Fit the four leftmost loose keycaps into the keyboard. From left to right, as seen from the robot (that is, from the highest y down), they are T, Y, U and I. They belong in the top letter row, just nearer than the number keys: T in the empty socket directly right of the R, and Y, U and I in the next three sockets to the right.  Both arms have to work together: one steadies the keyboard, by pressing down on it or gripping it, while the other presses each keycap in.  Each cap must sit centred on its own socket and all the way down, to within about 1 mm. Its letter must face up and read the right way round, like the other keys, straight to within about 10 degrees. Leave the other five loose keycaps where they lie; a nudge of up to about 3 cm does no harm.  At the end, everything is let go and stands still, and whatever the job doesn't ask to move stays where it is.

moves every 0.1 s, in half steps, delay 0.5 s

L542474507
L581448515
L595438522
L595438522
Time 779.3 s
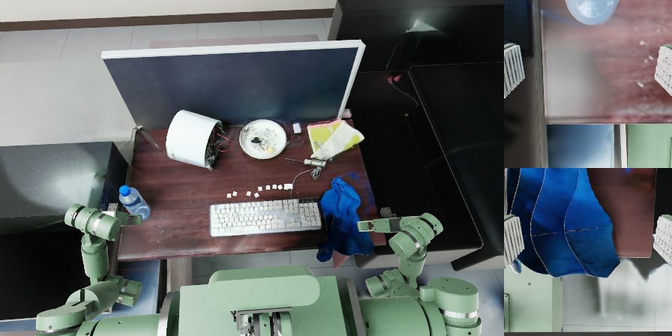C560 R604771351496594534600502508087e616760302 L390771354499595530600499505086e389755299

L593438522
L593438522
L553464512
L512492503
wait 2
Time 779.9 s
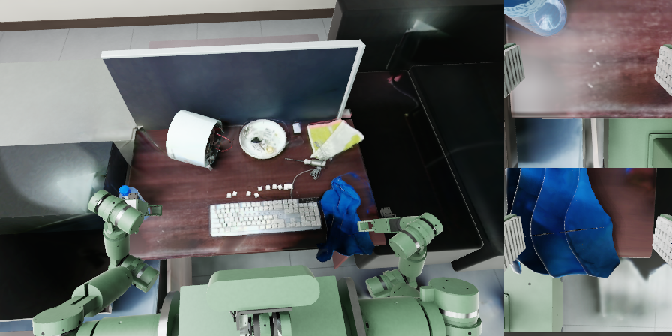C560 R604771351496594534600502508086e616760302 L411758358499595530600500505086e403747313

L507500507500502500500e502498500
L526500520500508500500e508496503
L551502538500516502500e514490505
L572504554502524502500e519486508
L593508566502530502500e525484508
L609516567500532502500e531480509
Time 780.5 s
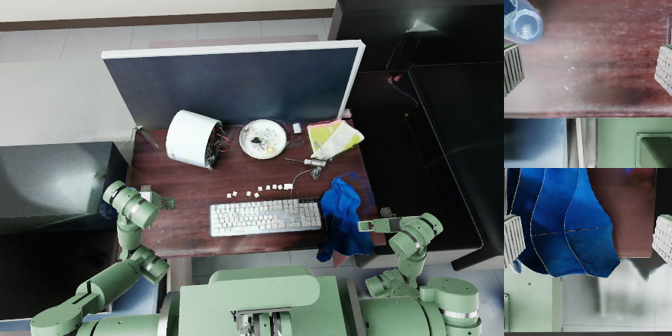C560 R604771351496594534600502508086e616760302 L420752360499595530600499505086e413740318

L621520566500536500500e533478509
L627526561502538500500e533476509
L630534553502536500500e534474507
L629540547500534500500e536472507
L617540536500532498500e534472507
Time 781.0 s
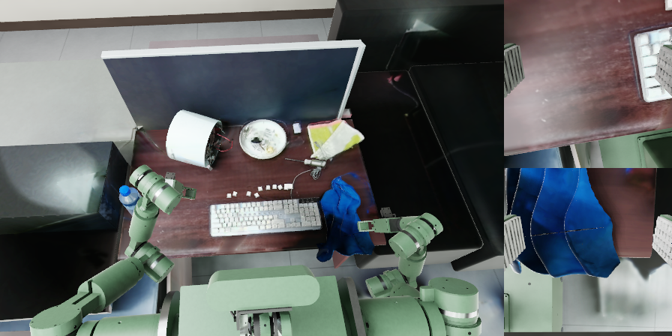C560 R604771351496594534600502508086e616760302 L440753374505595531599501484086e418737320

L608540529502530498500e530476504
L589536519502524500500e526476504
L573534514500520500500e524480502
L550524508500514498500e516486501
L530514504500508498500e508492501
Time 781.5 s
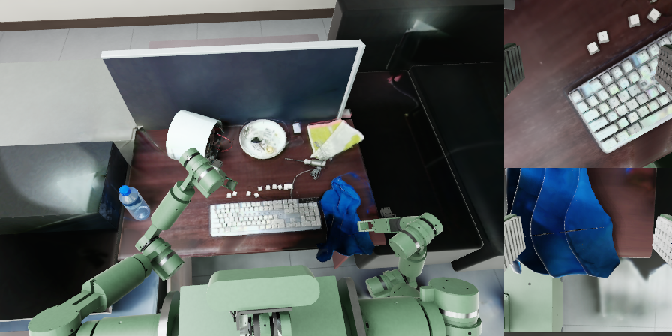C560 R604771351496594534600502508086e616760302 L475762390516595529587500451086e427730322

L508506501e504496500
L500500500
hold
hold
hold
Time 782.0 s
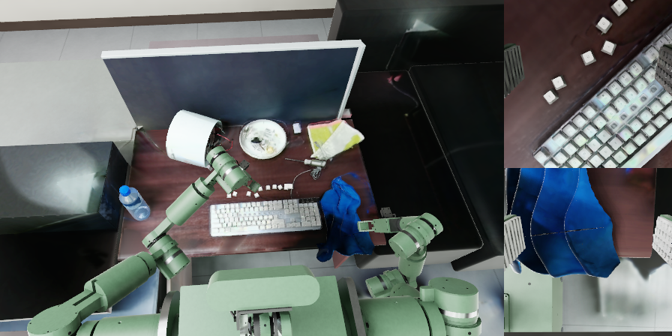C560 R604771351496594534600502508086e616760302 L495771394523594526577499436086e432725323

R492502505e496500502
R468510519496500502500e486500505
R437522535494500503500e471498512
R412530547492500503500e459498513
R393538553490500503500e448494518
R383544555492502501500e443492515
R380546548494502498500e441490513
R384546543496500496500e443488513
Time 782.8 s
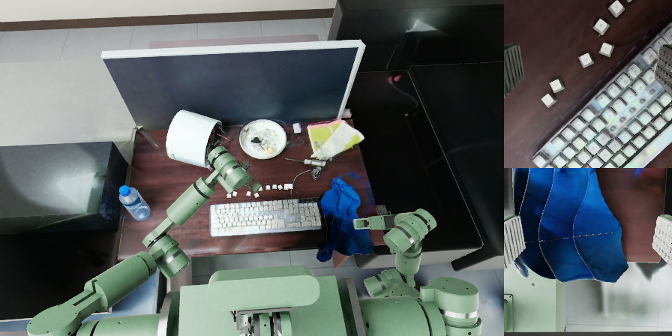C560 R599772355495594533600503508086e613759303 L496771394523594526576499435086e433725323

R395544535498498494500e447486512
R412538527500498494500e453486508
R434528519500500496500e465490505
R461516511e478492504
R486504505e492496501
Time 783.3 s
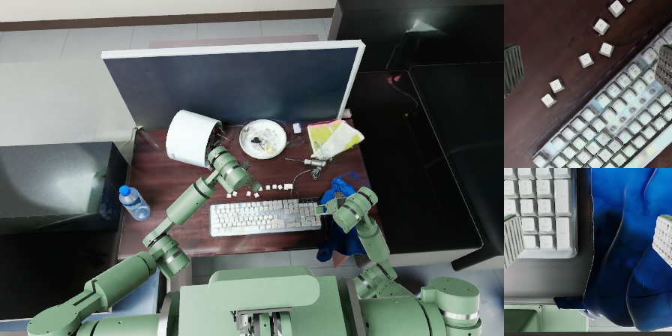C560 R568784369494596526600504507086e599758307 L496771394523594526576499435086e433725323

hold
hold
hold
hold
R500504500500500498460 L500500500500500500460
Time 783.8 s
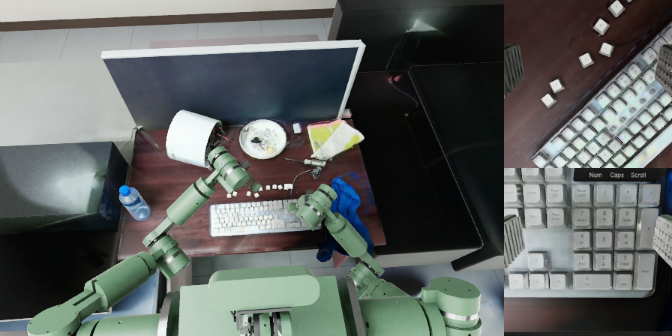C560 R551791375498596526600500507086e590755309 L496771394523594526576499435086e433725323

R500508500500500498460 L500500500500500500460
R500504500500500500460 L500500500500500500460
R502504498500500500460 L500500500500500500472e483492511
R502506500500500500462 L500500500500500500491e481490514
R500506500500500500476
R500504500500500500494
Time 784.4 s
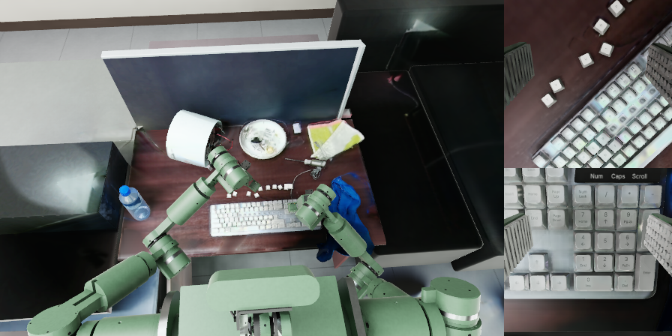C560 R550792375498596526600500507068e590755309 L496771394523594526576499435066e433725323

R500504500
R500506500
R500506500 Le481490514
R502504498 Le479488514
R502502498
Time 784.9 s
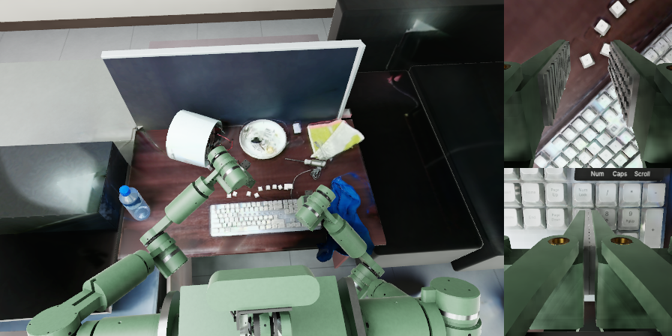C560 R550793375498596526600500507000e590755308 L496771395523594526576500435028e431724324

R500502500
R500502500
R500504500
hold
Le487490511
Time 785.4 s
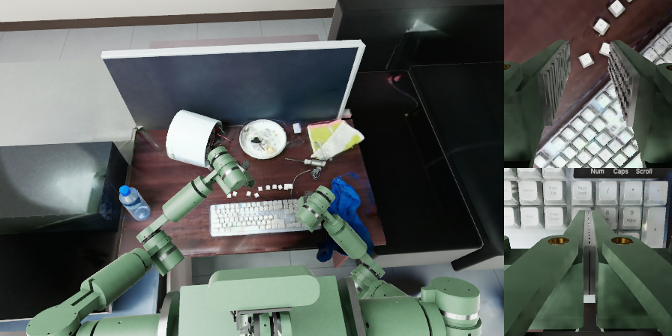C560 R550794375498596526600500507000e590756308 L496771394523594526576499435028e428723325

R500502500 Le485490511
R500504500
R500500500
L500500500
hold
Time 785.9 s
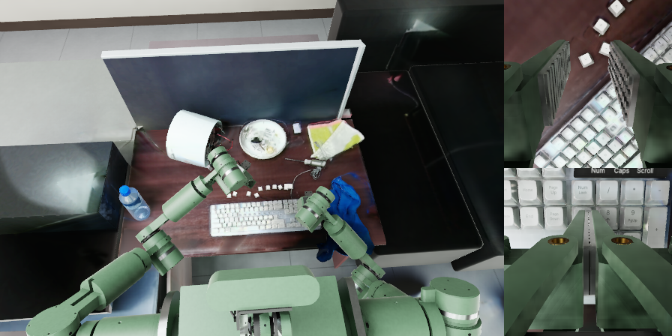C560 R550795375498596526600500507000e591756307 L496771394523594526576499435028e428723326

hold
hold
hold
hold
L498502500e498500500
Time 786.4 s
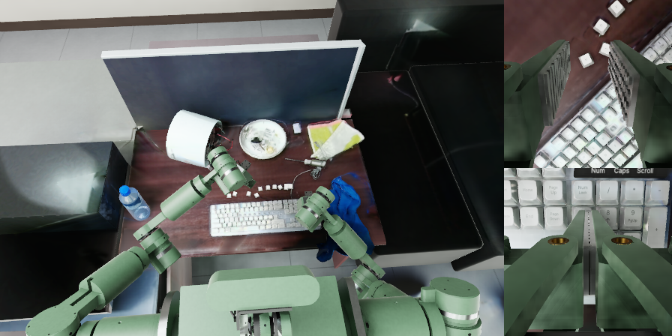C560 R550795375498596527600500507000e591756307 L496771394523594526576499435028e426722327

L496508500500506502500e496500502
L492516501498514504500e494500502
L486522501498520504500e492500503
L482526501498524504500e486504503
L478532500498528504500e484502503
L478534500498532504500e482502505
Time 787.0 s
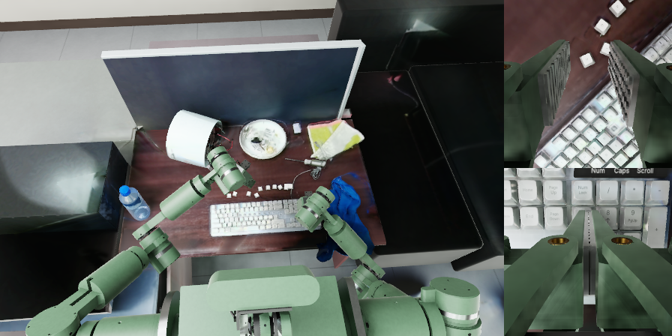C560 R550795375498596527600500507000e591756307 L496771394523594525575500434028e426722327

L476538498496534504500e484498505
L474536498498534502500e482500505
L472534500498534500500e480502504
L472534500498534500500e482498505
L474532500500534498500e480498504
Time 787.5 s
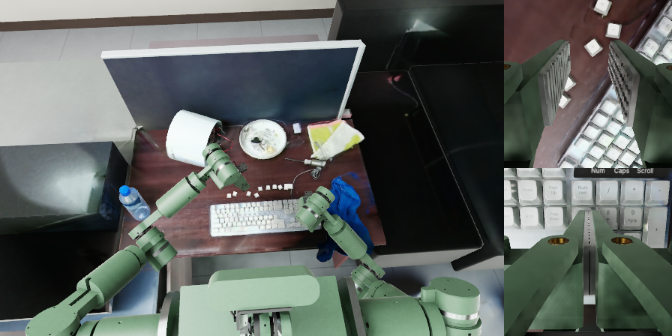C560 R550795375498596527600500507000e591756307 L492778394524595518558500418028e422722328

L476530500500532496500e482500505
L478526500500528496500e484498503
L480520500500526496500e486498503
L482518501500522496500e486498503
L486514501502518496500e486502501
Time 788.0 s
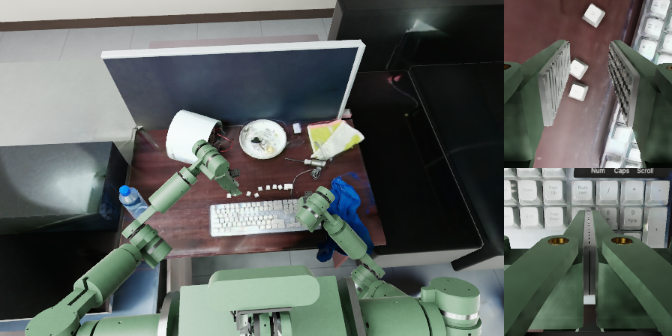C560 R550795375498596527600500507000e591756307 L485788394528596507527499404028e418722329

L488510499502512496500e488504499
L494506500500506498500e494502500
Le500498500
hold
hold
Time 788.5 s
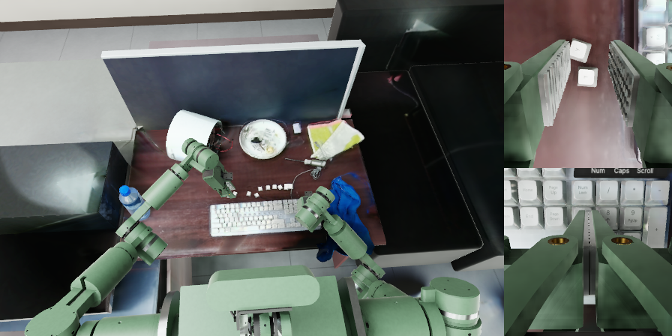C560 R550795375498596527600500507000e591756307 L480794394533594500502499400028e414721330

hold
hold
hold
L500510500
L500520500
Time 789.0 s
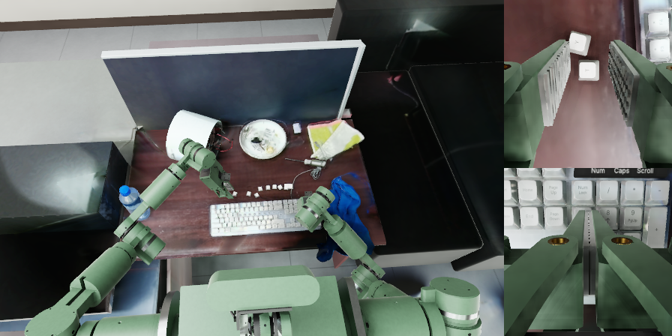C560 R550795375498596527600500507000e591756307 L478795394534594499498500400028e412722330

L498520498
L500516498
L500510500
L500506500
L500504500500500500482
L500502500500500500482
L500500500500500500490
L500500500500500500495
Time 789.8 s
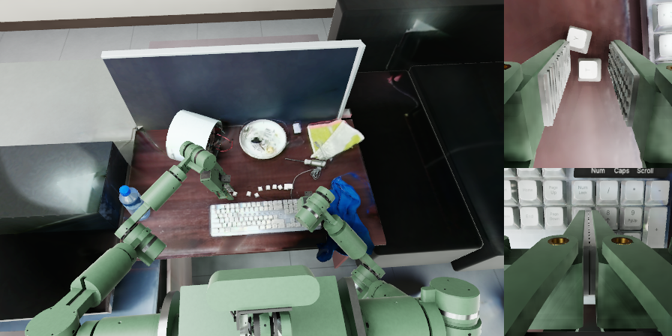C560 R550795375498596527600500507000e591756307 L478799394534594499498500400028e413723330

L500500500500500500495
hold
L500490500500500500505
L500480500
L509464483500498500500
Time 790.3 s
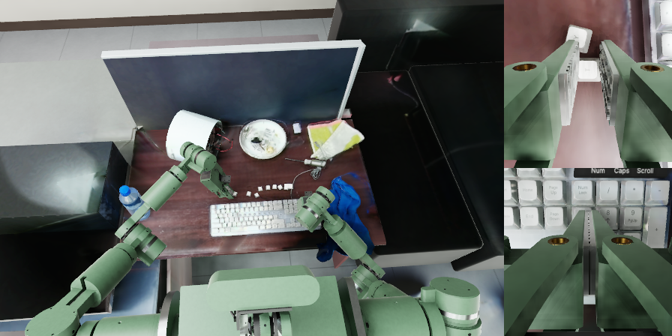C560 R550795375498596527600500507000e591756307 L478800394534594499498500400014e413723329

L519450465500494500500
L521450462
L521452462500496498500
L514474479
L504494496
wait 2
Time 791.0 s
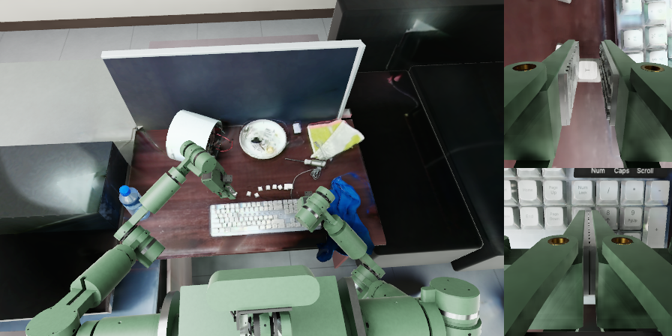C560 R550795375498596527600500507000e591756307 L481791389534594500500500400015e411725329

L507510485500498502500e503514492
L526526448500494502500e504544472
L543534421500490500500e506566456
L536526433500492498500e505552462
L517510469e503522484
L502502494
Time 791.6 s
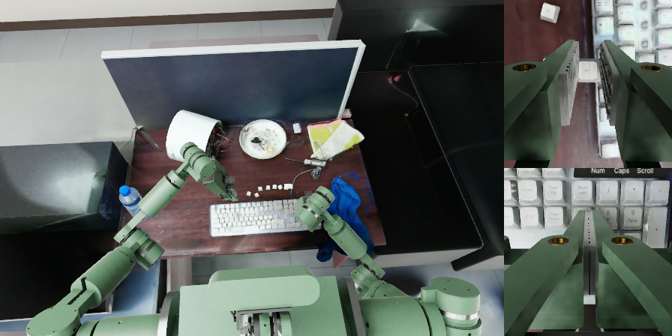C560 R550795375498596527600500507000e591756307 L483786385534594500502500400015e411728327

hold
hold
hold
L500504498
L500508498
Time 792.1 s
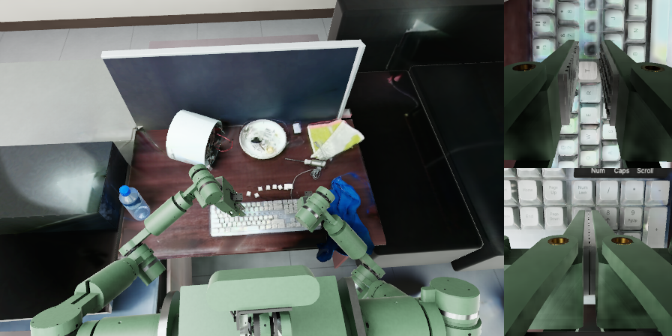C560 R550795375498596527600500507000e591756307 L490791372534594503508500400015e412738320

L500510498
L500510500
L500508500
L500506500
L500502500500500500514
L498500500500500500505
hold
L500502498
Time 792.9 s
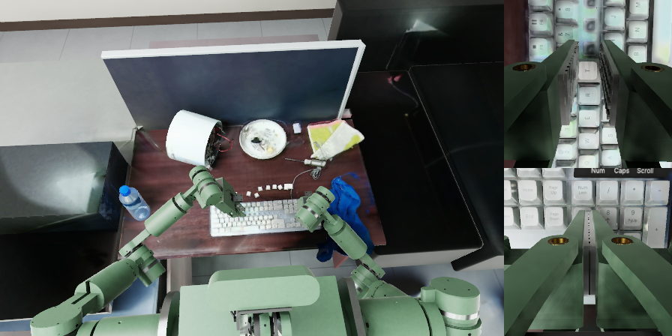C560 R550795375498596527600500507000e591756307 L490793372535594503508500400015e412739320

hold
hold
hold
hold
L500492502
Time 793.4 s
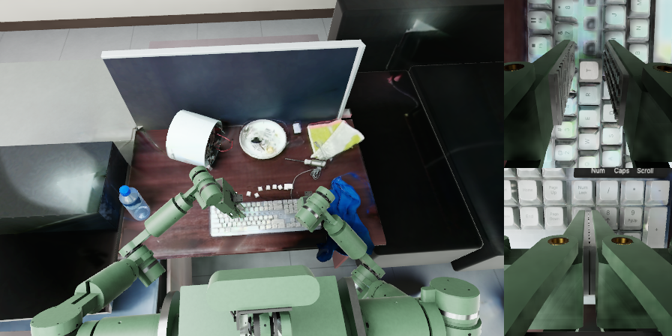C560 R550795375498596527600500507000e591756307 L490794372535594503508500400020e412739319

L498486502
L498490502500500500480
L500496500500500500480
L500500500500500500492
hold
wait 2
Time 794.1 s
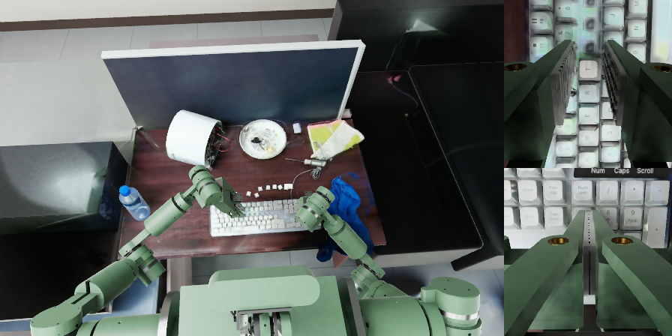C560 R550795375498596527600500507000e591756307 L490792372534594503508500400014e412739320

L500506500
L500512500
L500512500
L500510500
L500506500
hold
L500490498500500500525
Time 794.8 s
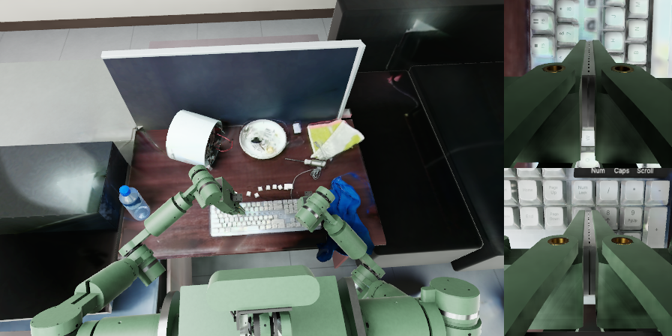C560 R550795375498596527600500507000e591756307 L490793372535594503508500400000e412739320

L500480498500500500525
L497472516500484500521
L494466530500468500500
L493464532500464500500
L491464531500464500500
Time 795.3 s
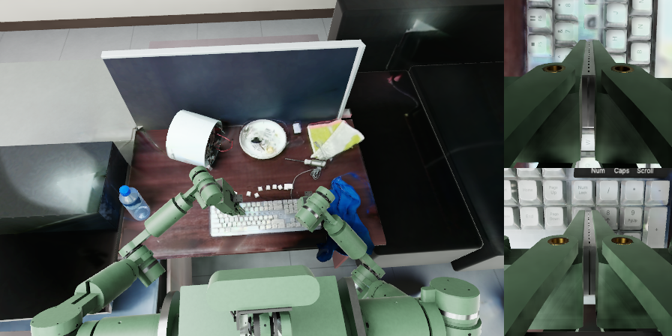C560 R550795375498596527600500507000e591756307 L490794372534594503508500400001e412739319

L497480518500480500500
L502496502
hold
hold
L500502504500496500500e500502498
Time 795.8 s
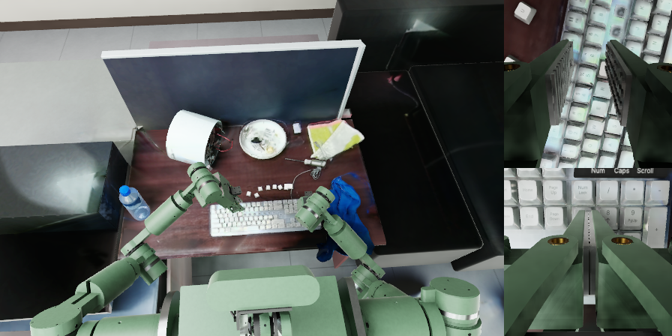C560 R550795375498596527600500507000e591756307 L488786377533594510531499405023e413738320

L497508512500484500500e506502498
L496514522498472502500e512502497
L496520530496462504500e522498496
L493522538496452502500e525500494
L491524539498448502500e525502492
L489524537500446502500e527502492
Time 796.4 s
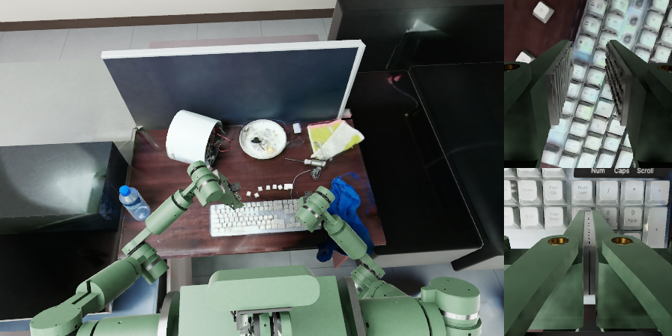C560 R550795375498596527600500507000e591756307 L488785380532594513539500408023e415737320

L487522537502446500500e527502490
L489520533502450500500e525500492
L490518529502454500500e525498494
L492512523504464498500e521500494
L495508516504474498500e515500493
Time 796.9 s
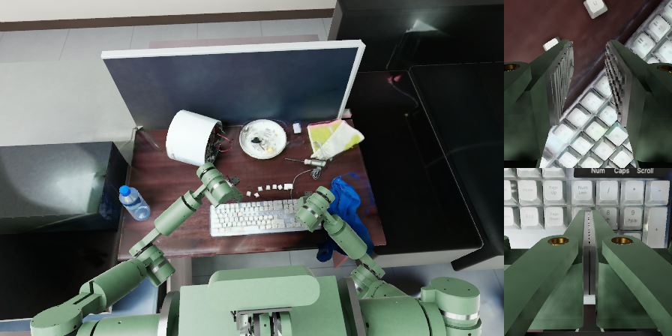C560 R550795375498596527600500507000e591756307 L486790389522595523574499433023e421737319

L497506508502484500500e510498497
Le504498500
hold
hold
hold
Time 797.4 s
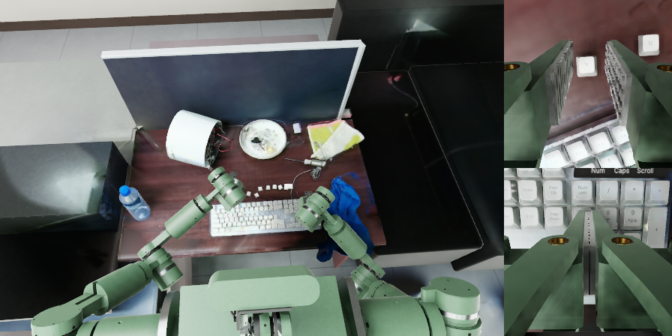C560 R550795375498596527600500507000e591756307 L483795398511594532595500470023e426737317

hold
L498508500
L498518500
L500520500
L500516500
L500510500
L500508498e489498507
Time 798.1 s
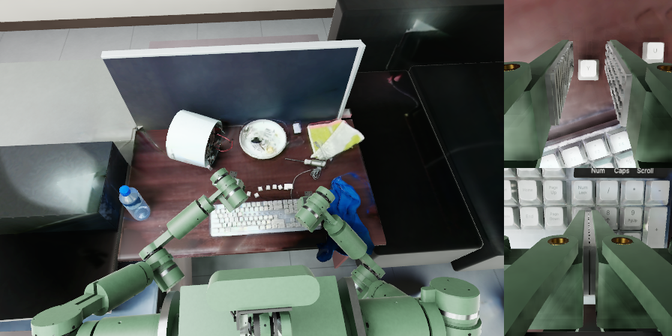C560 R550795375498596527600500507000e591756307 L483796398509594534597500475023e427737316

L500504498498500500486e489496507
L498500502500500500486
L500500500500502500491
L500502500500502500495
L500500500500500500495
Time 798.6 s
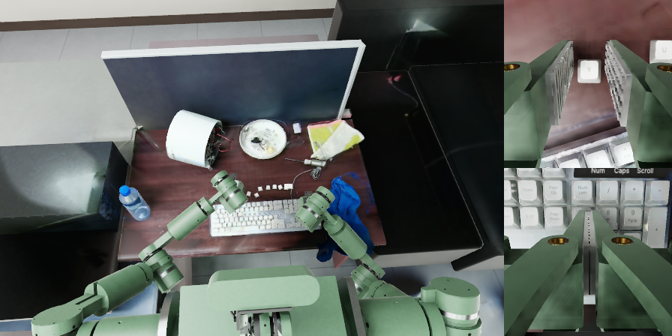C560 R550795375498596527600500507000e591756307 L483800398509594533597500475023e427738316

L500500500500500500495
L500490500500500500505
L500480500
L509462483500492500500
L517450463500484500500
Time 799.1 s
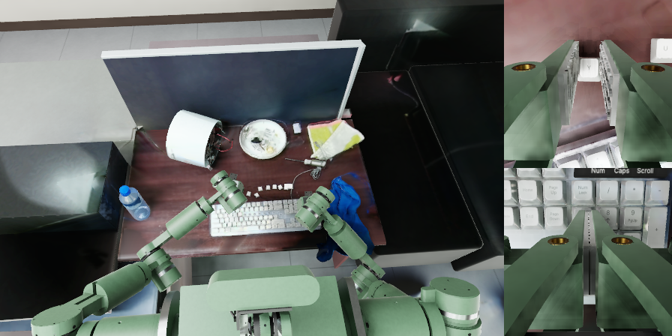C560 R550795375498596527600500507000e591756307 L483800399509594533597500474015e426738317

L520448455500484500500
L520448455500484500500
L512472477500492498500
L504496496e494498503
Le492498505
hold
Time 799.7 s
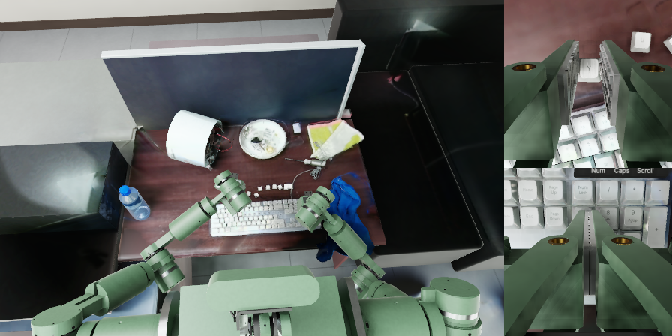C560 R550795375498596527600500507000e591756307 L484791393506594533598500483015e429737316

hold
hold
hold
hold
L505504490500496502500e504502496
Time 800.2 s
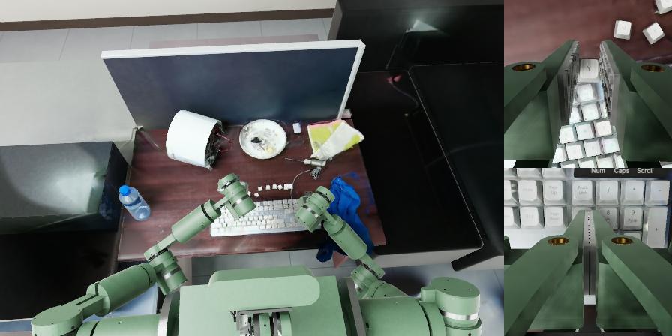C560 R550795375498596527600500507000e591756307 L486786389505594534599499487015e431737315

L515514469500488502500e511508489
L523522446500480500500e516516479
L527524436500476500500e520518474
L527522440500480500500e520514476
L517514461500488500500e511510483
L505504484e504504494
L502500496
hold
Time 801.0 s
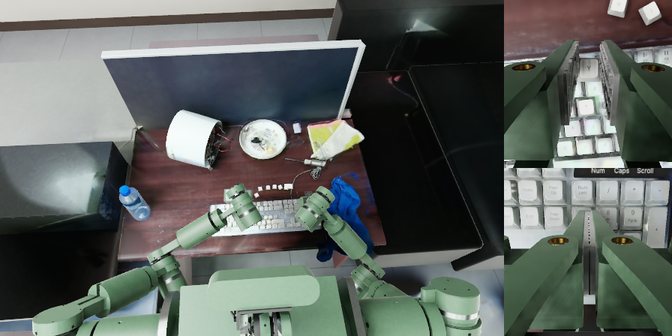C560 R550795375498596527600500507000e591756307 L490789381500594534600500500015e434738313

hold
hold
L498504500
L498508502
L500510500
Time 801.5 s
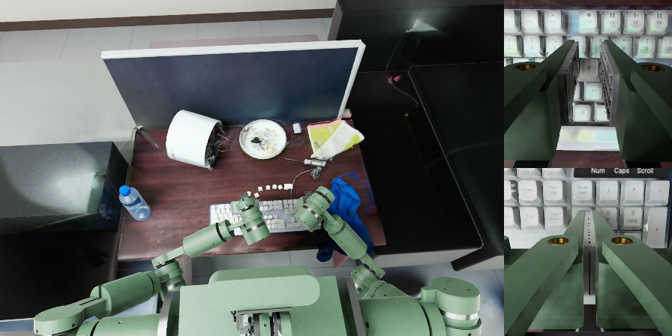C560 R550795375498596527600500507000e591756307 L493791374497594534600500507015e436740310

L500508500
L500508500e509510483
L500506500e512512481
L500504496500500498514
L500502498500500500505
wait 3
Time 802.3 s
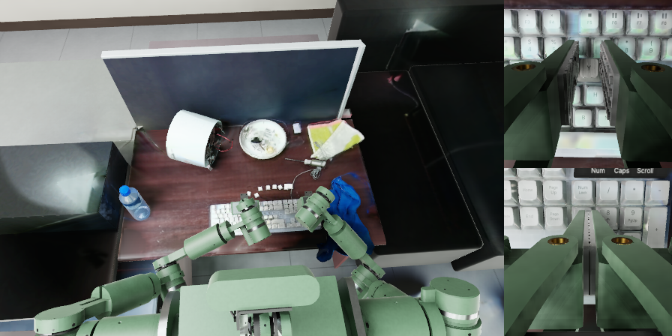C560 R550795375498596527600500507000e591756307 L493793375497594534600500508015e437741308

hold
hold
hold
L500492502
L498486502
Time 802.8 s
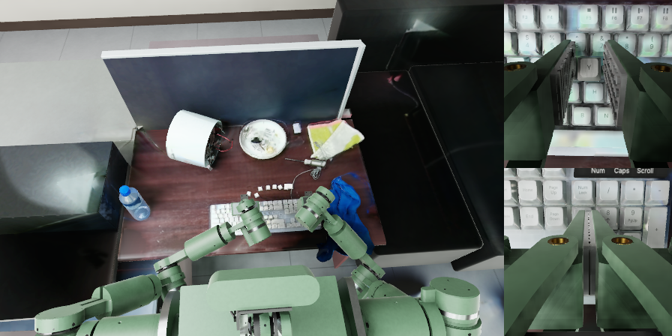C560 R550795375498596527600500507000e591756307 L493794374497594534600500508020e438742307

L500490502500500500480
L500498500500500500480
L500500500500500500492
hold
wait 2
L500506500
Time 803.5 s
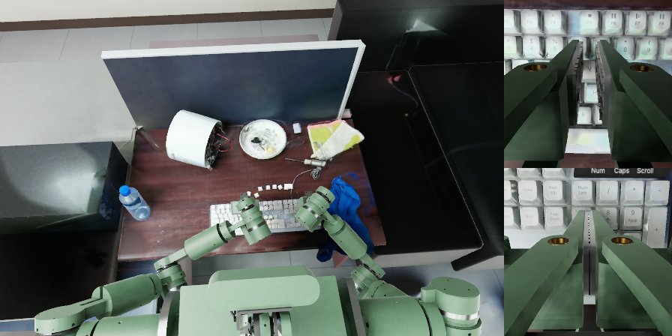C560 R550795375498596527600500507000e591756307 L493792374497594534600500508004e438741308

L500512500
L500512500
L500510500
L498506498
Le505506490
L500490500500500500521e509502493
L502480498500500500521
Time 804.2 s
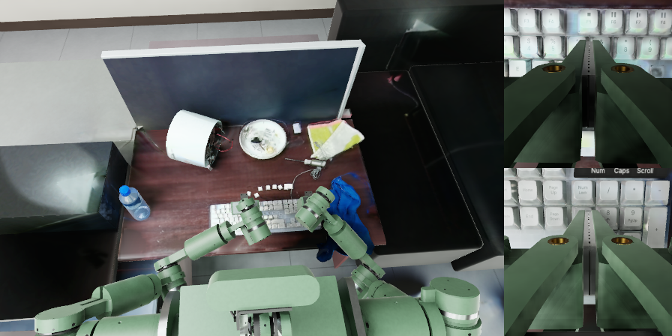C560 R550795375498596527600500507000e591756307 L493793375497594534600500508000e438742307

L503476512500508500519
L504472522500516498500
L504470526500516498500
L504472526500516500500
L503484514500510502500
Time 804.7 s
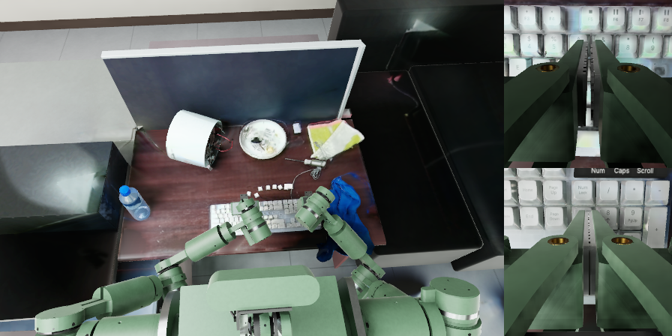C560 R550795375498596527600500507000e591756307 L492793374497594534600500508009e438742307

L500496504
hold
hold
hold
L505506512500504500500e496496506
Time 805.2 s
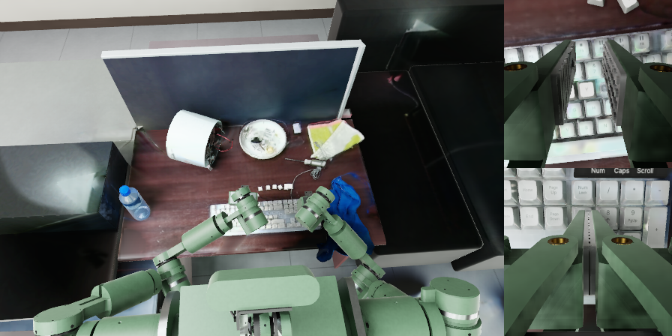C560 R550795375498596527600500507000e591756307 L494786379502594534600500495019e438738311

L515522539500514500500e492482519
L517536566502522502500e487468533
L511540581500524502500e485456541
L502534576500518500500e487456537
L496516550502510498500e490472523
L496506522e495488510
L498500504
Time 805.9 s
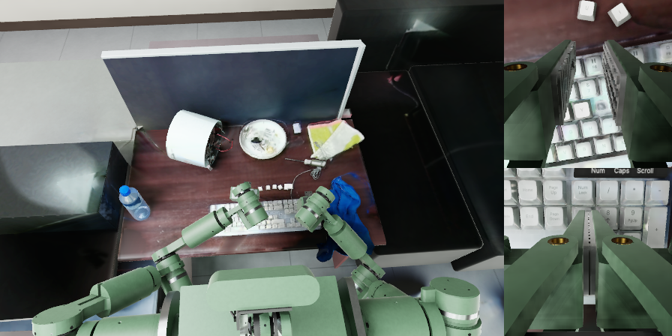C560 R550795375498596527600500507000e591756307 L496790386505594534599500486019e437735314

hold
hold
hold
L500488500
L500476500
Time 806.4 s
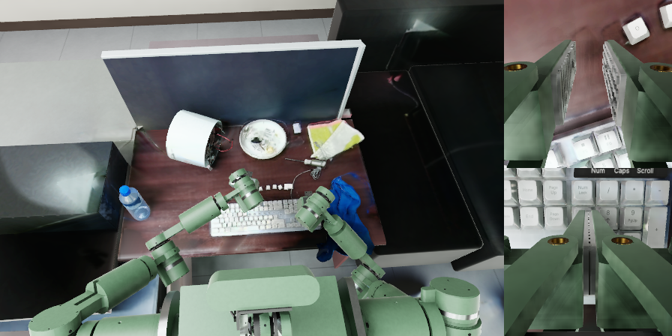C560 R550795375498596527600500507000e591756307 L497795399509594533597500475020e434728321

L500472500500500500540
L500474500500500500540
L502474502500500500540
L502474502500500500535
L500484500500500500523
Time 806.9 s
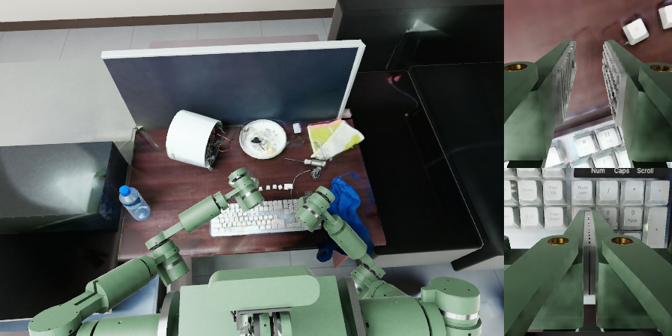C560 R550795375498596527600500507000e591756307 L497794399509594533597500475020e434727321

L500494500500500500512
hold
hold
hold
L490506499500500500460
